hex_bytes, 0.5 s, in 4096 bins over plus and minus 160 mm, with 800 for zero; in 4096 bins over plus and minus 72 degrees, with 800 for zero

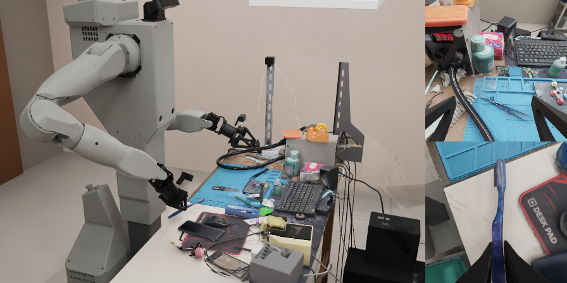R -112 848 1584, 39 83 40, 73 -1 -69, 13. L 177 748 2026, 86 39 -31, -34 -2 -94, 89. Camera 894, 0 34 94, 100 0 0

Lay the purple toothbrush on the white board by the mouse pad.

7427EF8448248057C7FFF80080080080080080001F
